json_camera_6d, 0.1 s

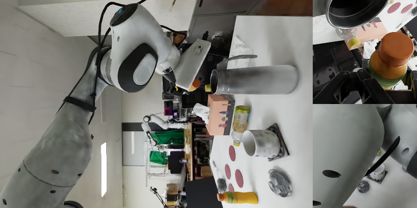R 124 -67 565, 56 32 76, -46 89 -4, 47. Camera 386, -100 2 7
{"arm": {"position": [0.124, -0.067, 0.565], "rotation": [0.688, 0.331, -0.646, -0.460, 0.887, -0.035], "gripper": 0.047}}

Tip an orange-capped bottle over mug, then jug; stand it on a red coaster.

{"arm": {"position": [0.130, -0.074, 0.571], "rotation": [0.714, 0.342, -0.611, -0.470, 0.881, -0.058], "gripper": 0.007}}
